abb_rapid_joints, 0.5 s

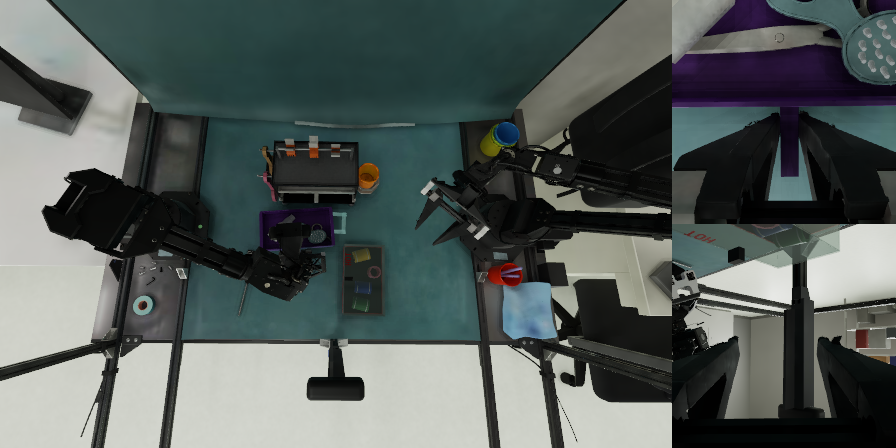R joints -28 -34 55 60 66 78, -51 -207 209, -61 55 -57, -67 -75 -2, 45. L joints -24 21 14 22 69 -129, -86 100 46, 40 4 -91, 8 -100 -1, 10. Camera -154 5 783, 21 -1 -98, 1 -100 1
T_ROB_R: MoveAbsJ [-27.6,-33.7,55.2,60.4,66.4,78.2], vmax, fine, tool0;
T_ROB_R: g_MoveTo 45.4;
T_ROB_L: MoveAbsJ [-24.2,21.5,13.7,22.2,68.8,-129.5], vmax, fine, tool0;
T_ROB_L: g_MoveTo 9.6;

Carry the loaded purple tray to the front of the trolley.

T_ROB_R: g_MoveTo 45.8;
T_ROB_L: MoveAbsJ [-23.3,20.1,14.4,22.8,68.4,-128.2], vmax, fine, tool0;
T_ROB_L: g_MoveTo 0.0;
